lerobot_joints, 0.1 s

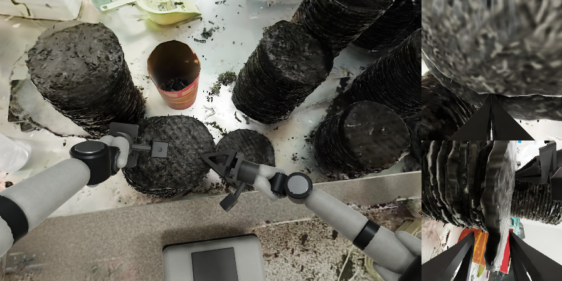R joints -14 39 -48 -94 -68 -20 9, 434 17 170, 46 85 -27, 12 24 96, 40. L joints 52 157 51 -111 46 15 -25, 498 217 172, 30 -7 -95, -93 21 -30, 0. Camera 270 70 858, 30 -9 -95, -12 -99 6
{"right_j1.pos": -14.2, "right_j2.pos": 39.1, "right_j3.pos": -47.7, "right_j4.pos": -94.3, "right_j5.pos": -68.1, "right_j6.pos": -20.5, "right_j7.pos": 9.4, "right_grip.pos": 44, "left_j1.pos": 52.1, "left_j2.pos": 157.1, "left_j3.pos": 51.4, "left_j4.pos": -111.1, "left_j5.pos": 46.2, "left_j6.pos": 14.5, "left_j7.pos": -24.9, "left_grip.pos": 0}

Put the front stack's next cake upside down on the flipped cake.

{"right_j1.pos": -11.6, "right_j2.pos": 35.9, "right_j3.pos": -44.3, "right_j4.pos": -94.0, "right_j5.pos": -69.8, "right_j6.pos": -22.3, "right_j7.pos": 9.0, "right_grip.pos": 38, "left_j1.pos": 52.1, "left_j2.pos": 157.1, "left_j3.pos": 51.4, "left_j4.pos": -111.0, "left_j5.pos": 46.2, "left_j6.pos": 14.5, "left_j7.pos": -24.8, "left_grip.pos": 0}
